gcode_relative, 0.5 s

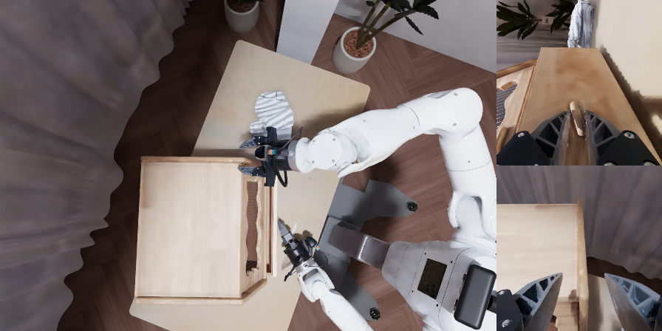R 622 -111 435, 74 28 -62, 35 -94 0, 48. L 435 32 88, 79 -60 -16, -13 9 -99, 14. Camera 572 -17 1249, 4 -10 -99, -93 -37 0

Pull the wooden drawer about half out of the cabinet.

T1 G91 G1 X0.0 Y0.0 Z0.0 A0.0 B0.0 C0.0 S49.9
T2 G91 G1 X-74.9 Y-28.1 Z0.0 A0.0 B0.0 C0.0 S0.0
